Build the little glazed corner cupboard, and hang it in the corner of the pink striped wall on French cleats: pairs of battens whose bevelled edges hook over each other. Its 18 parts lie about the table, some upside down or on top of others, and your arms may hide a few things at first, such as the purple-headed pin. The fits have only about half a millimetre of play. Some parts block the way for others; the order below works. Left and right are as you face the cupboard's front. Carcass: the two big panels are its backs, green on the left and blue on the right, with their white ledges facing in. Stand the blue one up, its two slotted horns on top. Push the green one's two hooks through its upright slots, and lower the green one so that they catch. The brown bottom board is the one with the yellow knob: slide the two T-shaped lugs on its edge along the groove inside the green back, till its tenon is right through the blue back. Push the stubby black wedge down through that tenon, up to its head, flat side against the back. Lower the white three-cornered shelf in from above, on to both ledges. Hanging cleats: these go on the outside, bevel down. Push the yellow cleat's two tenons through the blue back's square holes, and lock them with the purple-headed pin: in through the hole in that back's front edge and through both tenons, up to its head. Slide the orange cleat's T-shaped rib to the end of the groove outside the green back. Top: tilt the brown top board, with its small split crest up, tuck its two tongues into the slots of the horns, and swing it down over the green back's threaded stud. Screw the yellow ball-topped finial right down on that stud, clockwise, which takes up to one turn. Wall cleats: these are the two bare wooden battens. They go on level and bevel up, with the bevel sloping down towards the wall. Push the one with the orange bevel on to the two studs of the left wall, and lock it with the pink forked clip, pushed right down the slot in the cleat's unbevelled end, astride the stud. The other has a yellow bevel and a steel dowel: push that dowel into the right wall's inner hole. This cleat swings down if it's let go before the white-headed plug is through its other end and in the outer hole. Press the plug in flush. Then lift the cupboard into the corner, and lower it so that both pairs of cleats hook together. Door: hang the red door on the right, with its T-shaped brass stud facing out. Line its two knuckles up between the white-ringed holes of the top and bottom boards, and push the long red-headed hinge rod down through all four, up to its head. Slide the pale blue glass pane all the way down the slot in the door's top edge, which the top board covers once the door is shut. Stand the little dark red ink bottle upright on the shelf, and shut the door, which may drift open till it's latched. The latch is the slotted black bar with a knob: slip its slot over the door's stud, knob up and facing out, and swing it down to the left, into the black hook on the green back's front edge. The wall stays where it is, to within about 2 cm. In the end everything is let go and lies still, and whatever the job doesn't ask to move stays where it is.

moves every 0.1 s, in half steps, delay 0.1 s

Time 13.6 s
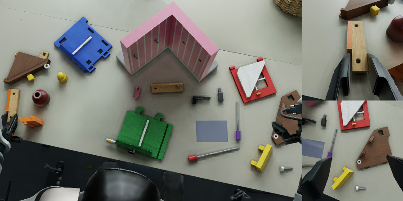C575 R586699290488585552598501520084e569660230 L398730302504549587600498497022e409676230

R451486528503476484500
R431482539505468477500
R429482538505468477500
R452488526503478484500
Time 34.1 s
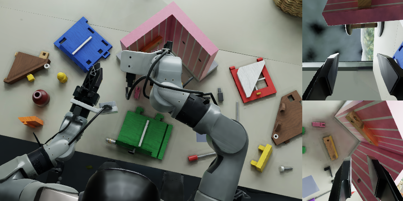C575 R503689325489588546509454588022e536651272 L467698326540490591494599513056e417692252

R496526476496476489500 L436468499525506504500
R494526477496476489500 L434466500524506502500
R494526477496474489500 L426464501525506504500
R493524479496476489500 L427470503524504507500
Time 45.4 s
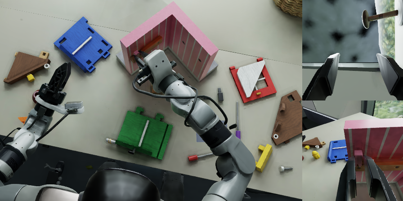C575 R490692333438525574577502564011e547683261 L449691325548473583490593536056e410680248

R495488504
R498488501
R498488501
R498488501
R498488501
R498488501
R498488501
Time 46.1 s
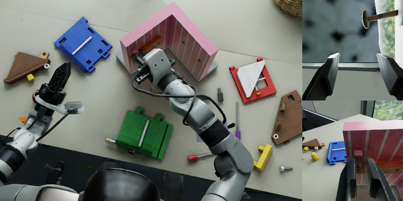C575 R490693333439525575577501563011e546683262 L449691325548473583490593536056e410680248

R498490501
R498492501
R498496501
hold
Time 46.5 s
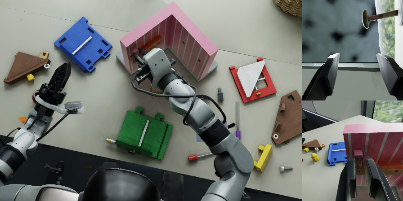C575 R490691333438524575577501563011e546683262 L449691325548473583490593536056e410680248

hold
hold
L530500502496506501526
L561500504495514504526
L573500504493518505516
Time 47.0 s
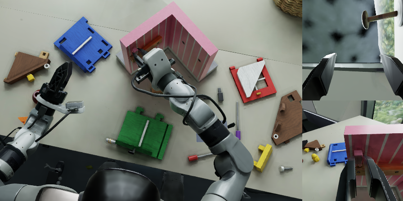C575 R489691333438524575577501563011e546683262 L453690326550474583491593535080e411681250

L579506502492520507500
L578508500492520507500
L578506500491518505500
L552508498493512505500
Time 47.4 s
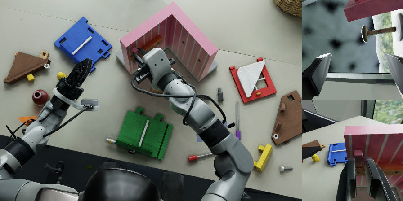C575 R489691333438523575577501563011e546683262 L465690327559479578492594532082e413683254

L544506497495510504500
L540504499495510504500
L542500498496510501500
L535502498496510501500
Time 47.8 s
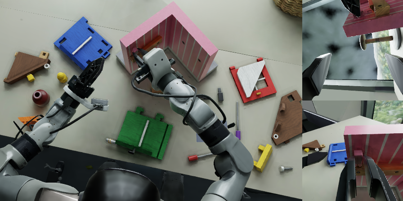C575 R489691333438524575577501563011e546683262 L471690327563482576491595530082e414685256

L531502498498508501500
L527502497499508503500
L523502498499506503500
L521500499
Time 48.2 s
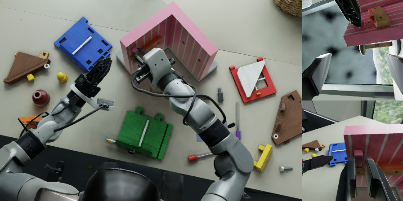C575 R489691334438524575577501563011e546683262 L476691327566483573492595529082e416686258

L522500501498506501500
L519500500
L513500500
L508500497
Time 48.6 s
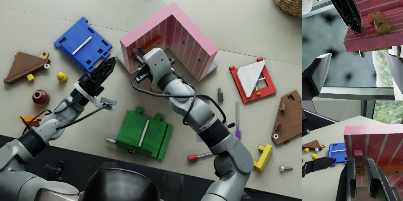C575 R489691334438524575577501563011e546683262 L478691327568485572492596528082e417686259

L506498498
L506498498
L506498498
L504498499
L504498499
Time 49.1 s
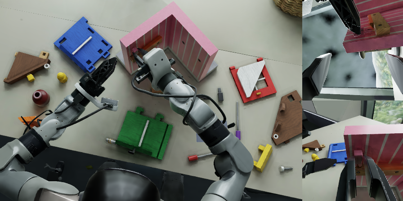C575 R489691334438524575577501563011e546683262 L479691327568485571492596528082e417687259

hold
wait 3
R501502502
R499506504499502503490
R501504504
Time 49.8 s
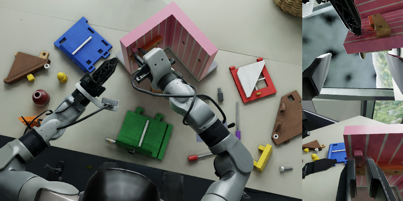C575 R490691334439523575578501563011e546683262 L479691327569485571492596528082e417687260

hold
R502504499
R503504501
R502504499
R502504499
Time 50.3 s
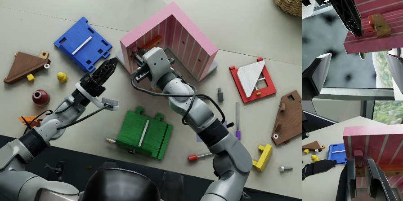C575 R489691334439523576578502563011e546683262 L479691327569485571492596528082e417687260

hold
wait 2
R502502499
hold
hold
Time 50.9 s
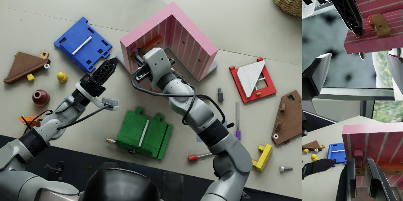C575 R490692334439523575578502563011e546683262 L479691327569485571492596528082e417687260

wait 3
R501502502
R500506500
R500508500
R497510499
R496510499
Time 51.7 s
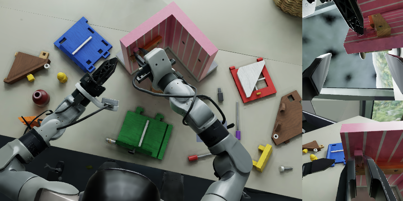C575 R490692334439523576578502562011e546684262 L479691327569485571492596528082e417687260

R496510499
R497510499
R500508500
R500506500
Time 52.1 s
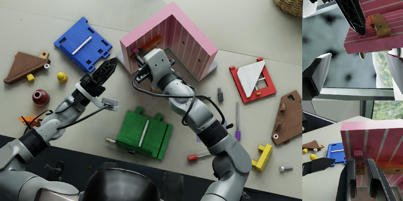C575 R490693334439523576578502563011e546684262 L479691327569485571492596528082e417687260

R500504500
R500504500
R498504501
hold
hold
